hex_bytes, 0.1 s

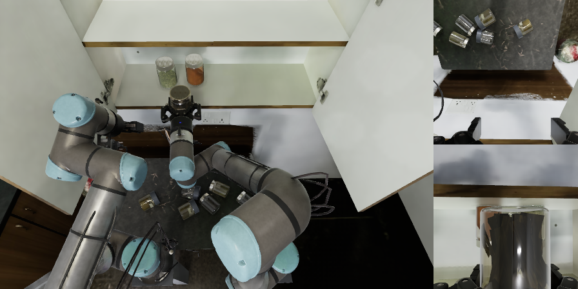R -127 628 618, -10 0 100, -100 1 -10, 79. L -310 650 482, 0 88 47, -100 1 -2, 87. Camera 1432, 1 84 55, 100 -1 0

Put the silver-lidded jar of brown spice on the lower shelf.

7FB8008AB8008008008FF80080080080080080000B
